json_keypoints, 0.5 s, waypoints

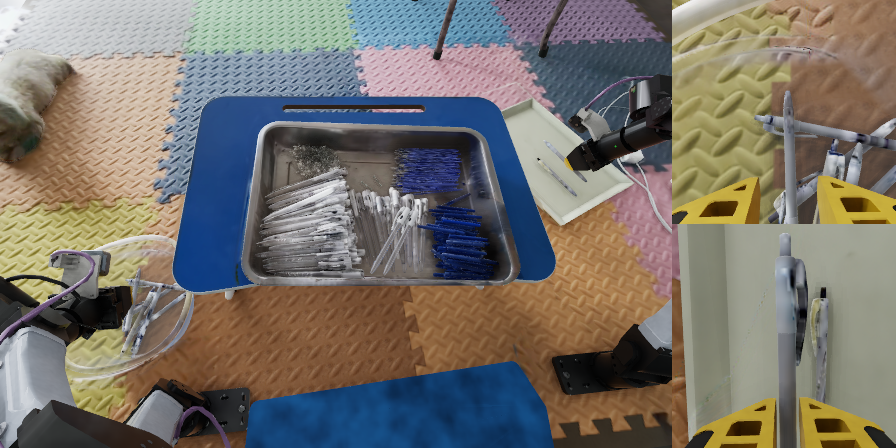R 459 -477 -139, 30 17 -94, 42 -91 -3, 7. L 217 545 -153, 59 0 -81, -2 -100 -2, 24. Camera 20 170 474, 45 -8 -89, -9 -99 5
{"right": {"points": [422.9, -497.4, -26.6, 453.3, -465.1, -138.9, 464.5, -489.4, -139.6]}, "left": {"points": [145.8, 545.6, -56.5, 216.3, 523.3, -153.5, 217.4, 567.5, -152.8]}}

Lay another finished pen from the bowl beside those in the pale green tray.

{"right": {"points": [419.5, -502.7, -36.6, 447.7, -476.8, -150.7, 455.7, -495.2, -151.1]}, "left": {"points": [146.5, 545.0, -60.2, 217.8, 520.6, -156.0, 218.9, 564.0, -156.4]}}
